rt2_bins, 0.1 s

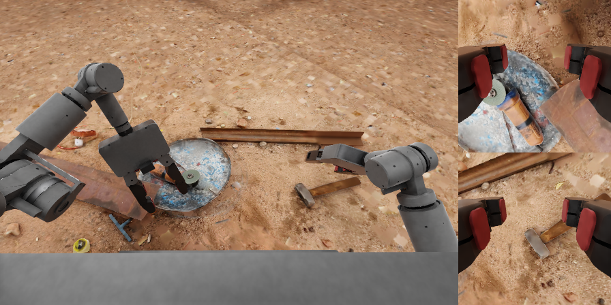R 634 -391 206, 53 0 -85, -29 -94 -18, 106. L 483 226 207, -30 -25 -92, -50 86 -8, 106. Base. Camera 139 0 951, 59 0 -80, 0 -100 0

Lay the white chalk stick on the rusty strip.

0 128 128 128 128 128 128 0 127 128 129 125 128 125 0 128 128 128
